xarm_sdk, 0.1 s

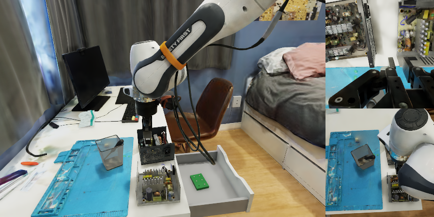R 556 263 155, 3 0 -100, -93 38 -3, 15. Camera -1 456 535, 83 -38 -40, -43 -90 -2
arm.set_servo_cartesian([555.6, 262.9, 155.0, -178.1, 0.5, -112.1])
arm.set_gripper_position(148)

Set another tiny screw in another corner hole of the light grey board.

arm.set_servo_cartesian([536.3, 207.3, 167.4, -180.2, 0.2, -110.7])
arm.set_gripper_position(145)
